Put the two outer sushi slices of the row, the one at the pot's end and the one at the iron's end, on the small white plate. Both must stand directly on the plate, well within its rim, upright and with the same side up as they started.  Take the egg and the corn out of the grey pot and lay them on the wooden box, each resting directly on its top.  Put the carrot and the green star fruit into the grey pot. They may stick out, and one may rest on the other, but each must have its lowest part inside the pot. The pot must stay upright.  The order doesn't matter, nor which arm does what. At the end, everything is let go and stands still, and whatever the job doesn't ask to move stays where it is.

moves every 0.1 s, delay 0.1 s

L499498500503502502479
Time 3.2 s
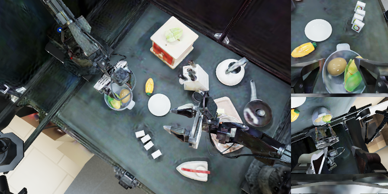C576 R521666272408530526463459417061 L480698302544577453564510576061

L499496499506504503479
L497493498514510507488
L496490497521515511500
L494490497523516512500
L494490497522515511500
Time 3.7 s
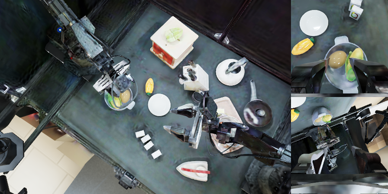C576 R521666272408530526463459417061 L478698304525592469574502567040

L495490496517512507500
L495491495512510504500
L498492495505506501500
L500493495501504499500
L501494496
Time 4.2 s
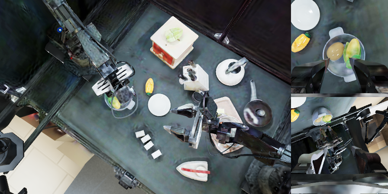C576 R521666272408530526463459417061 L475696304514598483581499559040

L501495496
L501495496
L501496496
L501495496
L501495496
L500496496
L501496497
L502495497
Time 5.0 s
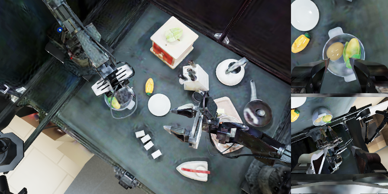C576 R521666272408530526463459417061 L475696304514597483582498557040

L502497498
L501498499
hold
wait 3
L489503496
L479506492500501501500
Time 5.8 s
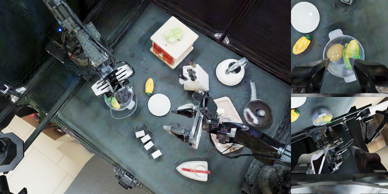C576 R521666272408530526463459417061 L475695303515597482582498557040

L474516491501502502500
L474525494502502503500
L483532499503500503500
L491534503503500502500
L497531506502499502500
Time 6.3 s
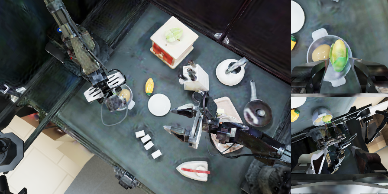C576 R521666272408530526463459417061 L468702298514597481584499554040

L497528506502499502500
L497520507503499502500
L497513508503499502500
L498508507502499501500
L499505505
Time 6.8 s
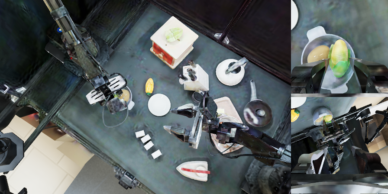C576 R521666272408530526463459417061 L468707298514597480584499554040

L498505505
L498506506
L498506505
L498505505
L498506506502498502500
L498506505
L498505506
L498504505
L499503504
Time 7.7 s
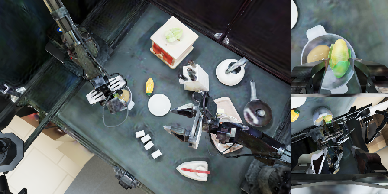C576 R521666272408530526463459417061 L468708298514597481584499555040

L499502502
hold
hold
hold
L499501500500501500460
L500501501500500500460
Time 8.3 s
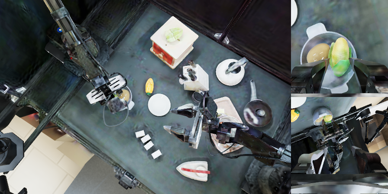C576 R521666272408530526463459417061 L467708299513597482583499555033

L500500500500500500467
L500500500500501499467
L500500500500500500467
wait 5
L503489499
L506480498499500499490
L511464496
L515452493497501498490
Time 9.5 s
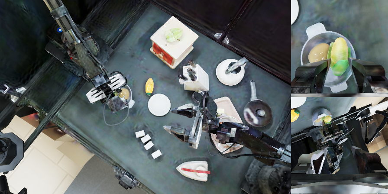C576 R521666272408530526463459417061 L468704300512598484583499556033

L527446508499496499490
L536446524500492499490
L545451539501486500490
L547456547502482501490
L548463552503479503490
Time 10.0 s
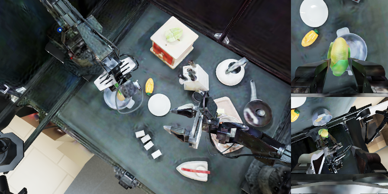C576 R521666272408530526463459417061 L482686313511599489574499567033

L548467554504478504490
L548471556504476505490
L548473556504475505490
L548475557504475506490
L549477558504475506490
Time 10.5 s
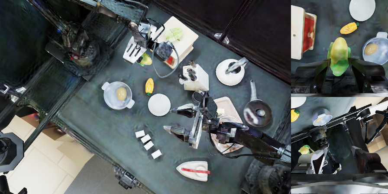C576 R521666272408530526463459417061 L501675338502600499544500590033

L548479560503476506490
L549480561502476506490
L549484561502478505490
L549487562501479504490
L544496557501483503490
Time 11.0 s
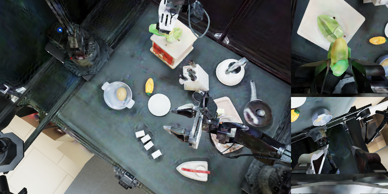C576 R521666272408530526463459417061 L520671365489599500510501600033

L541504553501486502490
L527516533501491501490
L514525517500495500490
L508522505
L504519502
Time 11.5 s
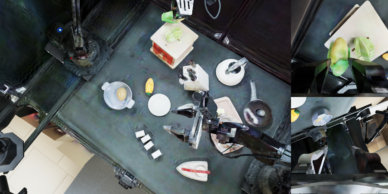C576 R521666272408530526463459417061 L530681379484599499496501600033

L502514500
L502510500
L502503501
L502500501
L503498500
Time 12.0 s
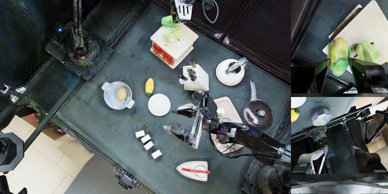C576 R521666272408530526463459417061 L530685379485599499496501600033

L504496501501500497490
L504496500
L503497500
L503497501
L503496500
L503497500
L503497501
L503497501
L503497500
L502497501
L503497501
L503496501
L502497501
L502497501501500498514
L503496500501500498511
L502497501501500498509
L502496500
L501495500
L501495499
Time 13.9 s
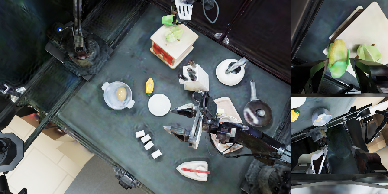C576 R521666272408530526463459417061 L530686379485599499496500600043

L502483500
L502471500500500497500
L489464485501507497500
L475463471501515497500
L460480452502527498511
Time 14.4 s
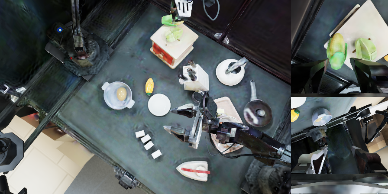C576 R521666272408530526463459417061 L527677376486599501502499600043

L453496442503535498511
L450509439503542496506
L449516440503545496500
L450520443502547496500
L451522445502548496500
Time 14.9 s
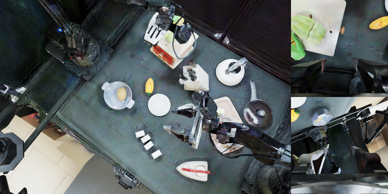C576 R521666272408530526463459417061 L505680349495599511560494579053

L451525445501548496500
L450527443501548496500
L450528444500544496500
L450529444500541497500
L456527452500532498500
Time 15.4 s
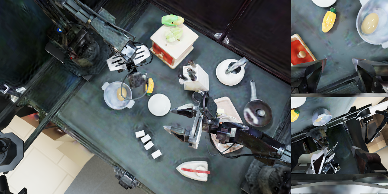C576 R521666272408530526463459417061 L484690324511599509597487522053

L461526459501524500500
L473519473501514501500
L481515481501508501500
L490511491502503501500
L495508497
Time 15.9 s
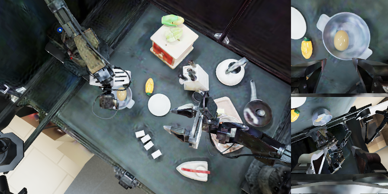C576 R521666272408530526463459417061 L474696312514599505599486500053

L499504499
L500503500501500501500
L500503499
L500503499
L500502499
L500503500
L500502499
L501502500
L501502500
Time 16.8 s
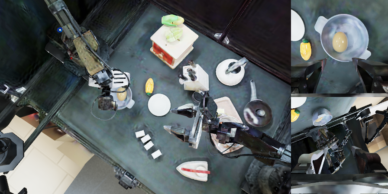C576 R521666272408530526463459417061 L474697312514599506599486499053

hold
hold
hold
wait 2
L501502490
L502506481499501499500
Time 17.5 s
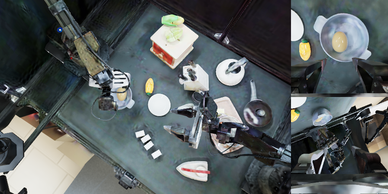C576 R521666272408530526463459417061 L474698311513599507599487499053

L500514483
L497522491500501499500
L497526498
L497527503
L498526504
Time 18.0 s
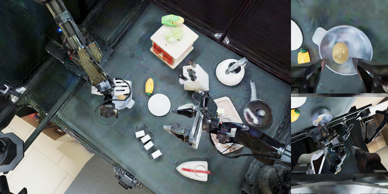C576 R521666272408530526463459417061 L475706306515599505599485498053

L497526504
L497523505
L498519505
L497512506
L497507506
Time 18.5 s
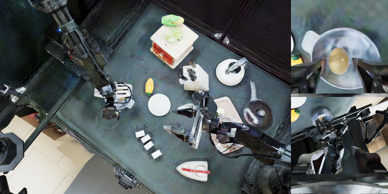C576 R521666272408530526463459417061 L475714306515599505599485497053

L498503504
L498501503
L499500502
L499500502
hold
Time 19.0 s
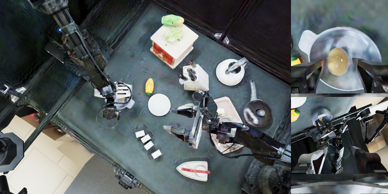C576 R521666272408530526463459417061 L475714306515599506599485497053

hold
L499499501499499500460
L499499501499499500460
L499500501500499500460
L499499501500499499460
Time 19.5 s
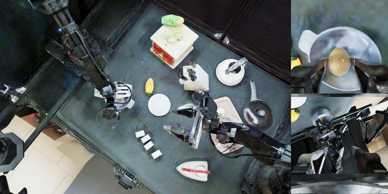C576 R521666272408530526463459417061 L475714307515599506599485498043

L500499500499500499460
hold
hold
L499500502
L499500502
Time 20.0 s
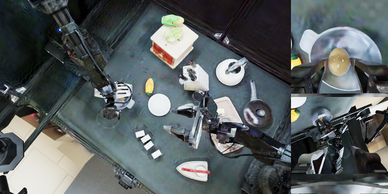C576 R521666272408530526463459417061 L475714307515599505599485499043

hold
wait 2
L500490499
L502479497
L502464497
L502454496
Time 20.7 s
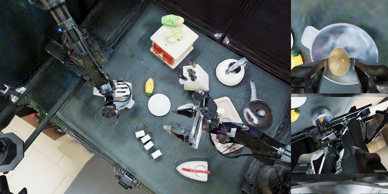C576 R521666272408530526463459417061 L474709307515599506599485498043

L517447509498489499490
L533444521498479499490
L550452534499465500490
L557462540500458501490
L557470539499454500490
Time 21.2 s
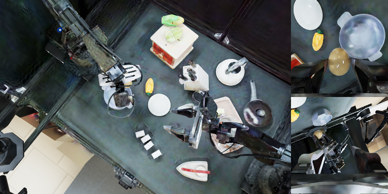C576 R521666272408530526463459417061 L488688318512599510593485532043

L555475538499452501490
L552479535499452501490
L551481534499452501490
L551483534499453501490
L550484534499453501490
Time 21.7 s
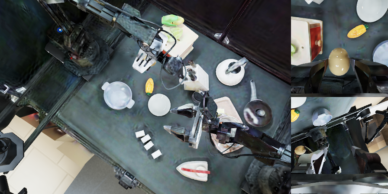C576 R521666272408530526463459417061 L509679335501599515546486588043

L551486536499452501490
L552486536498452500490
L556488539498452500490
L559488541498453500490
L560492543499458499490
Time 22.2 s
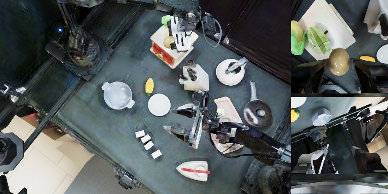C576 R521666272408530526463459417061 L531674351490599510474488596043

L560497543499463499490
L546510532499475499490
L531521521499484499490
L516526509500493499490
L506527502500497500490
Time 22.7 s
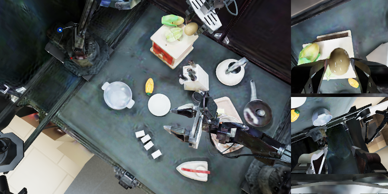C576 R521666272408530526463459417061 L548681364486599505441488580043

L502522500
L500518499
L500510500
L500505500
L501499500
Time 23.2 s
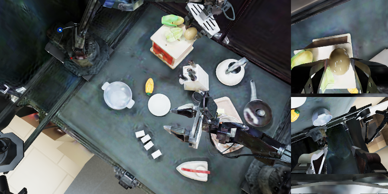C576 R521666272408530526463459417061 L549688364486599504441488580043

L502496499501499499490
L502497500
L502498499
L502497499
L502497499
L502498500
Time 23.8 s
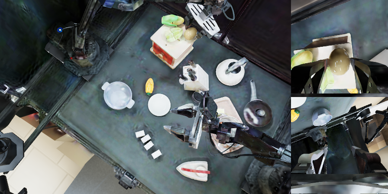C576 R521666272408530526463459417061 L548688364486599505440488579043

L502497499
L502498499
L502498499
L502498499
hold
